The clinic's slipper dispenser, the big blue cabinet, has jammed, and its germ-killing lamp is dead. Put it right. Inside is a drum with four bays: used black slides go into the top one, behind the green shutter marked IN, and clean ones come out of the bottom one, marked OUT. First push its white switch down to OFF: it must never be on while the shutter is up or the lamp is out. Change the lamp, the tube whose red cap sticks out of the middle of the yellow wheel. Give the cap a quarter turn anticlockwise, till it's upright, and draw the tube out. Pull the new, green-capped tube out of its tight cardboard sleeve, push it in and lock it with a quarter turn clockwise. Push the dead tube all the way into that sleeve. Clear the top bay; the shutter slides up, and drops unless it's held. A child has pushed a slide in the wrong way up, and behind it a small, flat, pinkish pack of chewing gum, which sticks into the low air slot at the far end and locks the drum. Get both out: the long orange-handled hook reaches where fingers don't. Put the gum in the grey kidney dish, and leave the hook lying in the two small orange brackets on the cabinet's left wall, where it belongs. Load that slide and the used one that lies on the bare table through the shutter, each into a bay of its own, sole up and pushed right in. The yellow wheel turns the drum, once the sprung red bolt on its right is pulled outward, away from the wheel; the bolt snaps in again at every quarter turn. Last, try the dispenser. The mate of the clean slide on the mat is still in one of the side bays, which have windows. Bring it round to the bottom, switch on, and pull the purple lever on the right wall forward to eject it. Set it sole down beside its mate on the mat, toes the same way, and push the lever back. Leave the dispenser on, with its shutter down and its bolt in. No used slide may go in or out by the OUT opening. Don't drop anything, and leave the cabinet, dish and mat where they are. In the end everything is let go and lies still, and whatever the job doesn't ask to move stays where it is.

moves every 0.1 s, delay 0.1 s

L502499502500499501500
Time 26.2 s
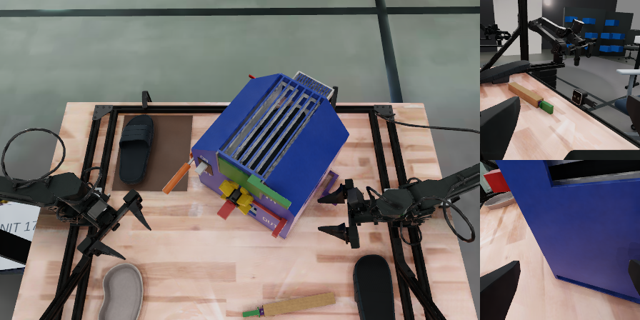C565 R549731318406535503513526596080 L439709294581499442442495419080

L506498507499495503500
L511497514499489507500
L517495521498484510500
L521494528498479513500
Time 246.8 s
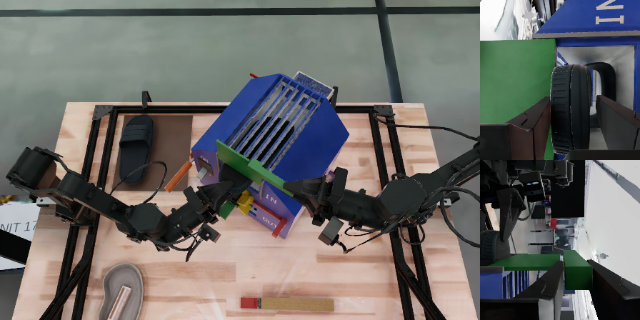C565 R518661311404500529500400501016 L494689323582485555510599511033

L488503492
L488503492
L488502492
L491502494
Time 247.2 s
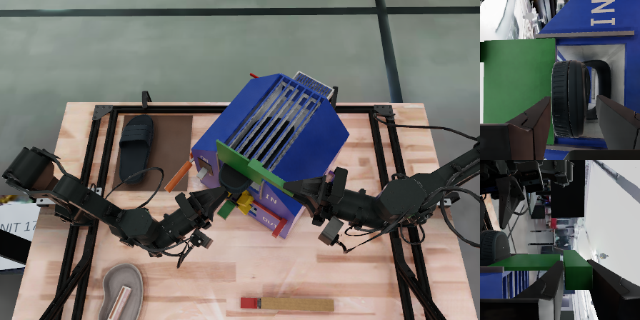C565 R518661311404500529500400501016 L489690320582485555510599512033

L498502498495499505480
L505503501491499510480
L507503501488499513487
L507504501488498513500
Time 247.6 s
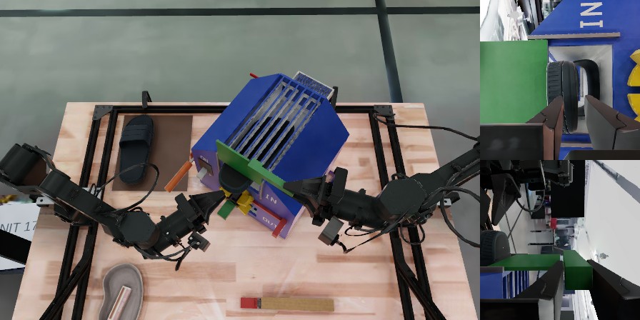C565 R518661311404500529500400501016 L489691319582500557498600502014

L507500506493498507500
L508500510
L508499513
L509500512
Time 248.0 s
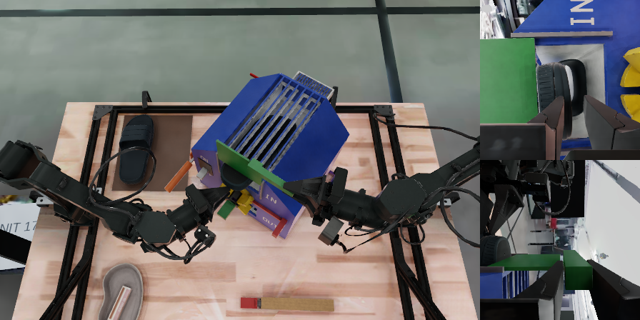C565 R518661311404500529500400501016 L492692323581509558492600496014

L509500512
L508500511
L508499512
L509500512
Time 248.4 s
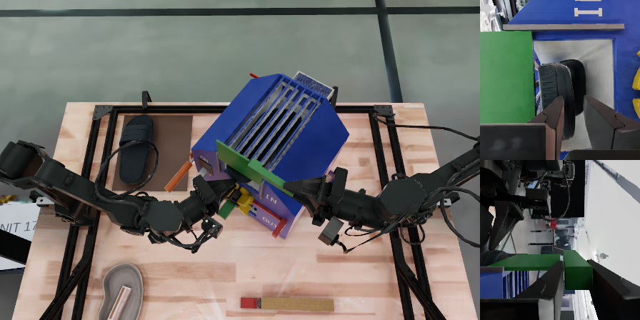C565 R518661311404500529500400501016 L496692327581509559492600495014

L509499512
L508500512
L508499512501500499500
L508500512
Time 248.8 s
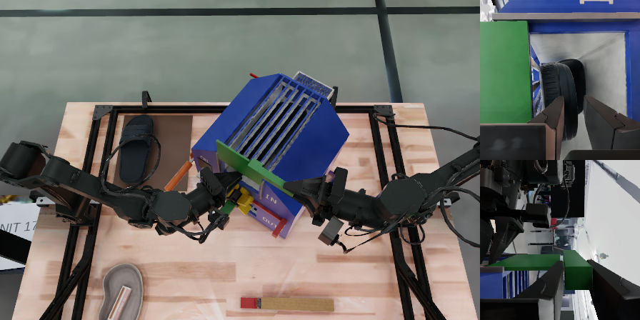C565 R518661311404500529500400501016 L499692332581509559492600495014

L505500506
L502499502
L496500496
L491500493
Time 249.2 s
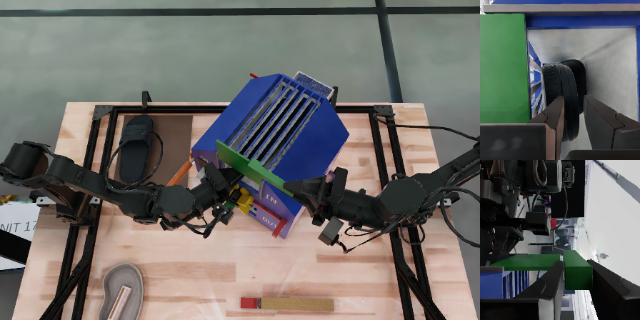C565 R518661311404500529500400501016 L500692333581508558492600496014

L489500491
L491500492
L493500494
L484488489499500500510
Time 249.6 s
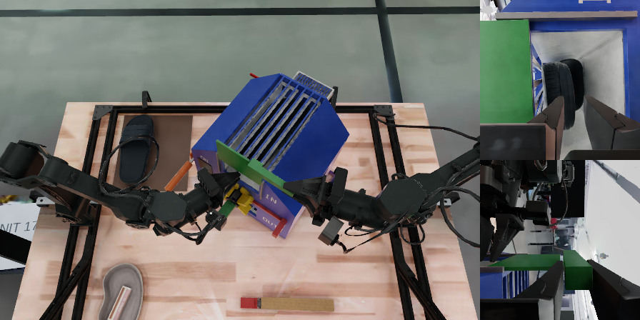C565 R518661311404500529500400501016 L496692330581508558492600497014

L474477483499500500510
L481483488500500500507
L494494497
hold
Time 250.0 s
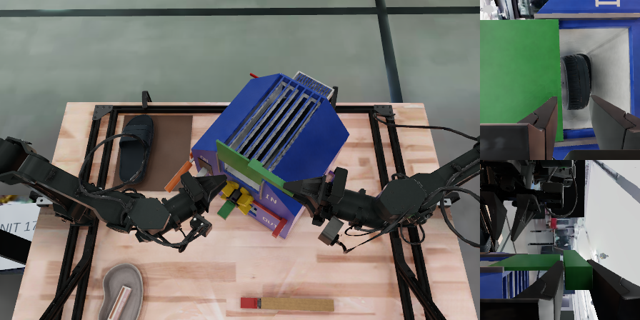C565 R518661311404500529500400501016 L490685326581508558493600496023

hold
hold
R500507500 L496502502499498501476
R499512500 L492504503497497502476
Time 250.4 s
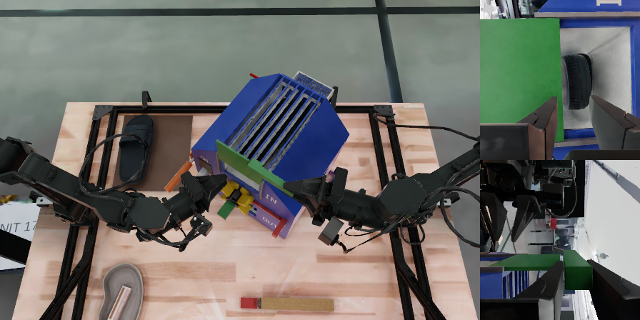C565 R518662311404500529500400501016 L490686326581509558492600496013

R499516500 L489505504497496503487
R500515500 L489504503497495503500
R500516499 L489504504497495502500
R500515499 L489504504497495502500
